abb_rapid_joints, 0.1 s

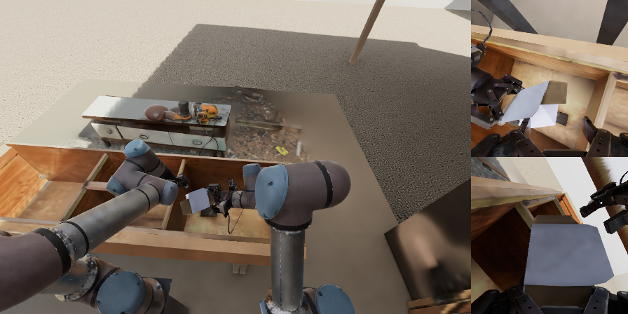R joints 103 -57 108 -5 37 -100, 427 146 440, 23 87 -43, 56 24 80, 77. L joints 74 -96 132 -132 -109 -32, 397 248 522, 2 -34 -94, -28 90 -33, 78. Camera -75 -1 1329, 66 1 -75, 5 -100 3
T_ROB_R: MoveAbsJ [103.4,-57.5,108.1,-5.4,36.6,-99.7], vmax, fine, tool0;
T_ROB_R: g_MoveTo 77.2;
T_ROB_L: MoveAbsJ [74.4,-96.3,131.9,-131.6,-108.7,-32.3], vmax, fine, tool0;
T_ROB_L: g_MoveTo 77.6;

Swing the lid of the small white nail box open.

T_ROB_R: g_MoveTo 76.6;
T_ROB_L: MoveAbsJ [73.9,-95.0,133.4,-135.1,-108.5,-32.8], vmax, fine, tool0;
T_ROB_L: g_MoveTo 77.2;
